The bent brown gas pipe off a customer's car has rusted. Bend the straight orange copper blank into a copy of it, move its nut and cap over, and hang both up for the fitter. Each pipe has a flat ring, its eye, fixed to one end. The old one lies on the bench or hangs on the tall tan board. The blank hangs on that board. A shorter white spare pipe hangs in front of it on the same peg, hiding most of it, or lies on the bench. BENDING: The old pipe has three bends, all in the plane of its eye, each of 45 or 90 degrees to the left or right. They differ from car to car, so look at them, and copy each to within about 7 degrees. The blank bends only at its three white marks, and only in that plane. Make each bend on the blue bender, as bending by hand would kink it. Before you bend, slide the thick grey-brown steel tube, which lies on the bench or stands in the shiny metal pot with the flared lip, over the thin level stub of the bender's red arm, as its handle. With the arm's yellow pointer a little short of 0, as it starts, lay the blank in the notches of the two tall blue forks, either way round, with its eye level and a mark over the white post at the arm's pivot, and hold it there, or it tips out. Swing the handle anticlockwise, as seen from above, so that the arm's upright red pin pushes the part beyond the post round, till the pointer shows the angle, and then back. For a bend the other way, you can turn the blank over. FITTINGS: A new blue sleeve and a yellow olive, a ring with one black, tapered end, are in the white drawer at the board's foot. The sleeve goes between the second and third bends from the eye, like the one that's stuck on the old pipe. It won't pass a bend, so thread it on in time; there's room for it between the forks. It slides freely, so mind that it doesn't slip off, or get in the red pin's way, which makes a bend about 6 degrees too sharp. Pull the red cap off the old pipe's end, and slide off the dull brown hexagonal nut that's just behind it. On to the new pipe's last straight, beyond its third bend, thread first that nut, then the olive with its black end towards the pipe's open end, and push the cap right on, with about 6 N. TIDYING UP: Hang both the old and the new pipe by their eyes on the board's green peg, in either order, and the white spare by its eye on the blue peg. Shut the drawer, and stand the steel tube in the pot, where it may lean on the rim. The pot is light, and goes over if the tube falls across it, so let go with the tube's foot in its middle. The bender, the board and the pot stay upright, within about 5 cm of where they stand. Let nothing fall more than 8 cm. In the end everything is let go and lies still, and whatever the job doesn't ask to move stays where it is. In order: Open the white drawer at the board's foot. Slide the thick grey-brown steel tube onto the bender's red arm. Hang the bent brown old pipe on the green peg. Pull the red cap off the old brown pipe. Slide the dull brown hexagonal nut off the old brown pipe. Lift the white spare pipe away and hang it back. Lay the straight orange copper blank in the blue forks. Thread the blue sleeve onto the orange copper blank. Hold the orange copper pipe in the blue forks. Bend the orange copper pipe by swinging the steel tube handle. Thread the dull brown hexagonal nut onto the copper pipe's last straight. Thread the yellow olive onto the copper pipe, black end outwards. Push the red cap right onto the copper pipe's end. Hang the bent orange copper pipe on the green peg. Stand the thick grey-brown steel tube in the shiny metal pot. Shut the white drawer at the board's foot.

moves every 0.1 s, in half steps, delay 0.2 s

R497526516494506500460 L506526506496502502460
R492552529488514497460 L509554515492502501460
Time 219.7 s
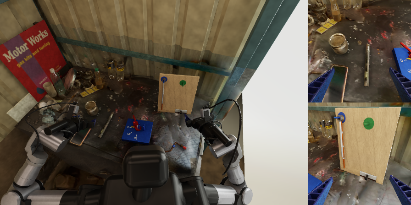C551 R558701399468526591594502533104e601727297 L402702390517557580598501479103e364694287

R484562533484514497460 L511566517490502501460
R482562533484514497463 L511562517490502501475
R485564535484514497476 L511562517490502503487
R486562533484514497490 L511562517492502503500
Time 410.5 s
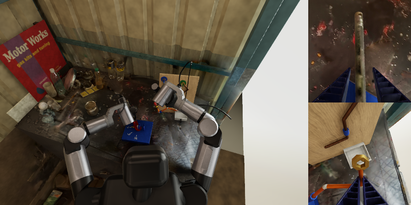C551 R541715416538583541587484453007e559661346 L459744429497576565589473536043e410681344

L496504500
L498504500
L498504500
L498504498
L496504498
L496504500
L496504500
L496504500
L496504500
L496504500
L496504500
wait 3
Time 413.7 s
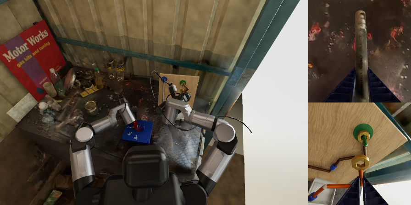C551 R552699432536542583575434501007e576662339 L457753436495576564589474538022e415687346

R506498506503492492494
R505498512503492492494
R507500513502492494494
R507500511502494494494e512514499
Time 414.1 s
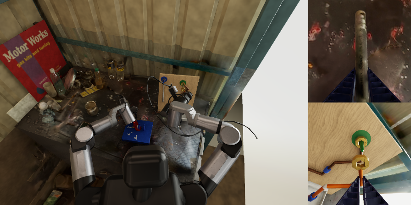C551 R553697434531537588568427506007e581664337 L457753436494576564589474538022e415687346

R505500508500496494494e510514501
R503500508500494496494
R505496510502494496494
R506500504
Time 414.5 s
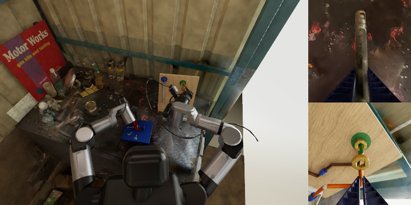C551 R554696436528534590564424509007e583665336 L457753436494576564589474538022e415687346

hold
hold
hold
hold
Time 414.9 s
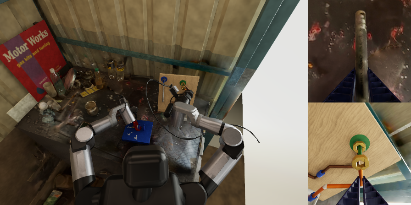C551 R555696437527533590563423509007e583666336 L457753436494576564589474538022e415687346

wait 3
R500500504
R501500510500502500494
R501500514
R499500508
R501502508
R501502512
R501502514
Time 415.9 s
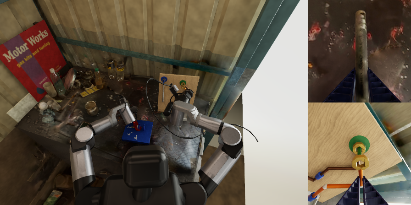C551 R555696439528533590563423508007e583666337 L457753436495576564589474538022e415687346

R499502508
R499502508
R501502512
R501502514
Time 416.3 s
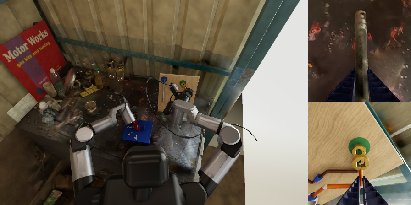C551 R555697441528533590563423508007e582666337 L457753436495576564589474538022e415687346

R501502508
R499502508
R501504510
R501504512
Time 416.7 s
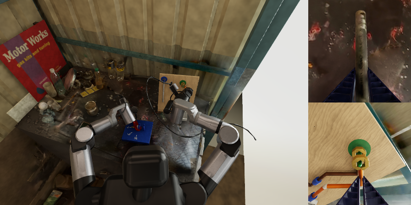C551 R555697443528533590563423508007e581667338 L457753436495576564589474538022e415687346

R501506512
R501506510
R502504506
hold
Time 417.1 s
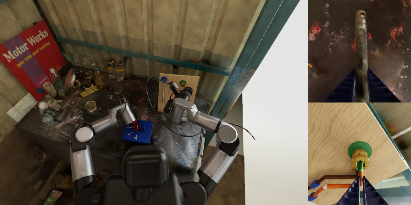C551 R556698445528533590563423508007e580667339 L457753436495576564589474538022e415687346

hold
hold
R498500500500500498514 L495500512
R498500500500500498507 L490498523
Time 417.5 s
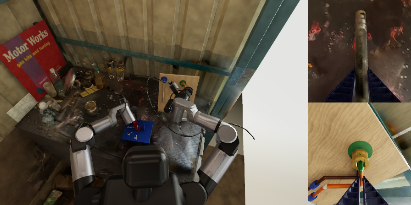C551 R556698445528533590563423508007e580668339 L457753436495576564589474538022e415687346

R500500500500500500511 L479498541
R500500500500500500505 L472498550
R500500500500500500514 L468500556
R500500500500500500511 L466502558
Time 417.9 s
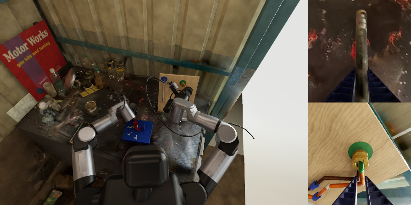C551 R556698445528533590563423508018e580668339 L456753442495576564590474537022e419688347

R492492471500500500506 L457492543501490492490
R484484445 L448482526501482486490
R483486457 L461488513501488492490
R489514461498498500477 L460480503499484486490
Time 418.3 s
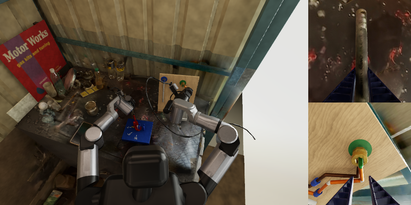C551 R555697442529532590563423508030e581667338 L451751451496576565587471539022e425690348

R496538450496498500477 L450466494500478478490
R495532462496498500488 L452472497501482484490
R500540472496496500500 L466482494499488488490
R502556468496496500500 L469482492497484484490
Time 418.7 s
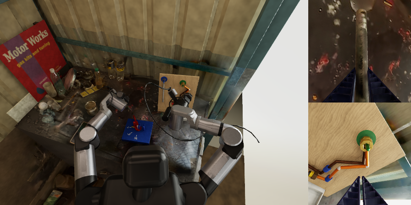C551 R553700433527533590563423510005e584666336 L442744453497576565578461549022e419688347

R505572462494496498500 L450472494499480482490
R502546476496496498500e514522497 L470484496501488490490
R504546476494496500500e516524495 L472486494501488490490
R502554470496496500500 L467482492499484484490
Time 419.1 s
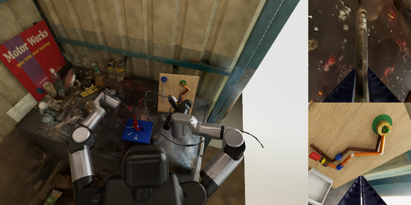C551 R553708428525535590562423512004e587668334 L437740452499576565569454556022e414686346

R505568464494496500500 L450472494499480482490
R504546474494498500500 L470486496499488490490
R504546476496496500500 L472486496499488490490
R502556470496496498500 L466480494499484484490
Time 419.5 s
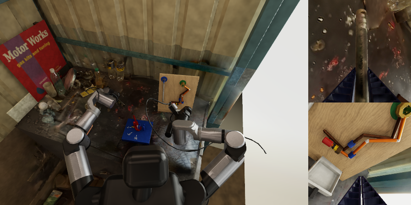C551 R554720422523538590561423517004e590673333 L430734451500576565557446562022e408684344

R505574462492496497500 L454470495501480482490e473500488
R502546476496496500500 L470484496499488490490
R503550480494494500500 L474490494499490488490
R503560480492492499500 L466484494499484484490
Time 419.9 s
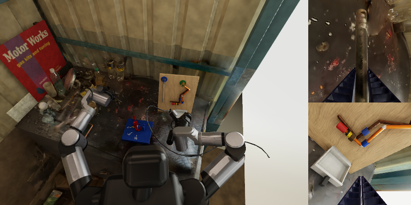C551 R554730417520540590560423520004e592677332 L425729450500575566545441567022e405683342

R506576472488492497500 L454476493499480482490
R505546482492496497500e511526493 L472488496499488488490
R505550492490492499500e513524491 L470484496501486488490
R504562500490488499500 L464478493499482482490
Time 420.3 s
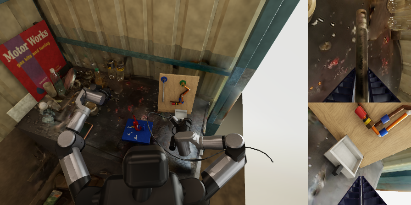C551 R555741413516544588558423527004e594680331 L420725449502575566532437571022e402682341

R512568499488490497500 L458476493499482482490
R509550515492496497500 L454472495500478478490
R508532531 L448466492500472474490
R506518532 L440460492502470472490
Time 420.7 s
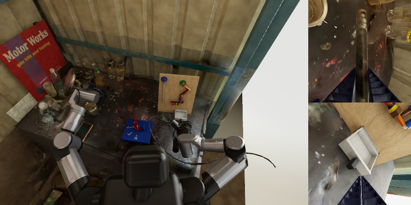C551 R555752413510549586555425536004e596684330 L415721449503575567518434573022e399681339

R508510529 L444462492502472472490
R508504535 L448468492500472472490
R505500540 L454472493500472472490
R507498547 L462478493500472472490
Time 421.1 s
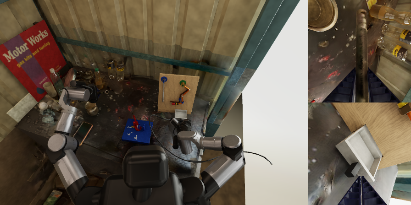C551 R556756420511550586555425537004e594686332 L404712447505573568487433573022e395679336

R507498547e493512508 L464486493500472474490
R507498545e493514508 L468492494500472474490
R507498543 L472496494500472472490
R506498534 L476496494502474472490
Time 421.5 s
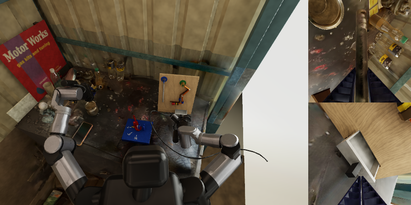C551 R557756428511550586554425537004e592687335 L397707446506571570459438567022e393677334

R504498528 L474496494502474472490
R504498522 L474498492500472474490
R503498518 L474498492500472474490
R501498512 L476500494500474474490
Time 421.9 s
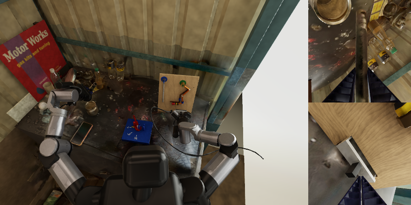C551 R558756435511550586555425537004e590689336 L393705446506569572435448556022e389678331

R502498504 L476502494500474472490e483514489
R499490484 L480502493502472472490e483516487
R496484470 L482504493500474474490
R494488477 L488506495499486486490
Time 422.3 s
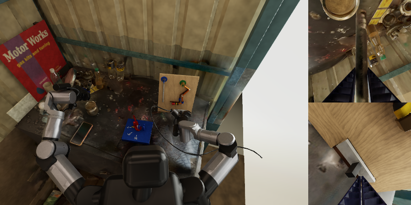C551 R558756436511550586555425537004e590689337 L389704445506567574416463540022e386679329

R493492479 L488504497501488488490
R498490478 L486504495501484486490
R497490480 L486506495499486486490
R497490484 L490506497499490488490
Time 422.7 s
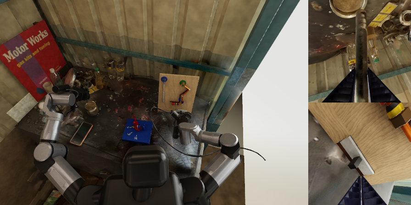C551 R558754432511550586555425537004e591687335 L388704444505566575409473531022e384680327

R497494490 L490506497501492492490
R498498496 L486504495501486488490
L482504495499478480490
L486504495499484484490
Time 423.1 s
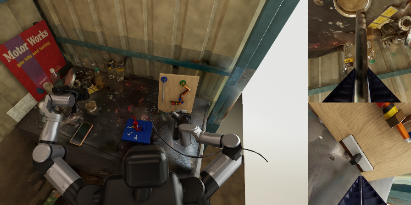C551 R557752429511550586555425537004e593686334 L386704444505565576404482522022e383681326

L486506495499484484490
L484506495500478478490
L484504495501482484490
L490504497500492494490
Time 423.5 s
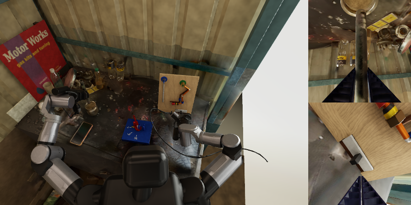C551 R557752429511550586555425537004e593686334 L384704443504565576400496508022e382681325

L494506498
L494506498
L494506498
L494506498
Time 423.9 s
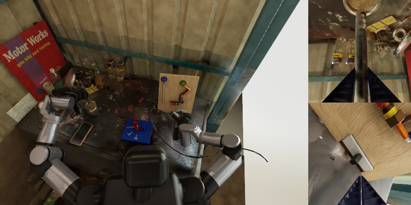C551 R557752429511550586555425537004e593686334 L383704443503564577400501503022e381681324

L494506498
L494506498
L496504498
hold
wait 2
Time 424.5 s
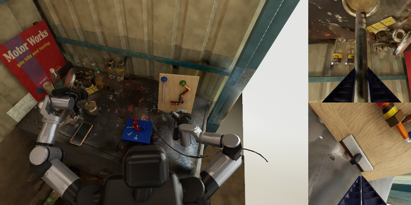C551 R557752429511550586555425537004e593686334 L383704443503564577400501503022e380681323

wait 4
L500528500502500500490
L498556500504500500490
L498578496
L500574496
L502546498
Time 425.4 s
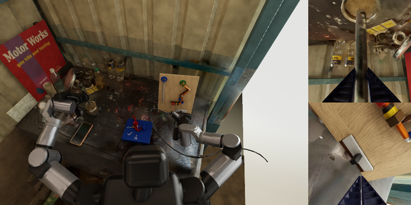C551 R557752429511550586555425537004e593686334 L383711443502563578400501502022e378684322

L500540498
L500538502
L498544498
L502532500
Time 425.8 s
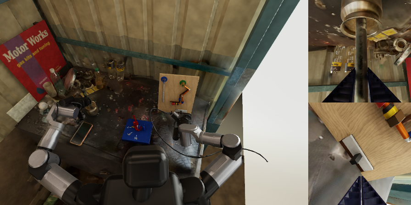C551 R557752429511550586555425537004e593686334 L383722443502563578400501503022e377688320

L506526500
L504522500
L504520500
L504516500
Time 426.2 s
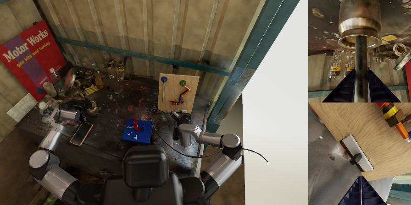C551 R557752429511550586555425537004e593686334 L382728442502563578400500502022e376690319

L504516500
L504510502
L504510502
L502512502
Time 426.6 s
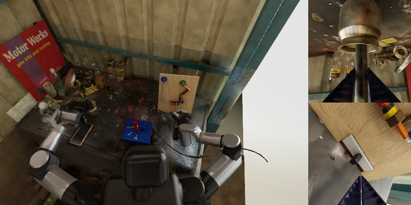C551 R557752429511550586555425537004e593686334 L382731442502563578400500502022e376691319

L500512500
L502508500
L502500500
hold
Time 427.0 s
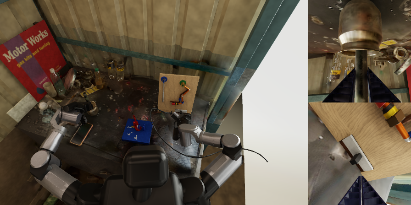C551 R557752429511550586555425537004e593686333 L382732442502563578400500502022e376692319

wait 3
R499484486 L502502500
R496470472 L502504500
R492460467 L502504502502500500514
R490460465 L500502502502500500507
R493454463500498500540 L500502500500502500520
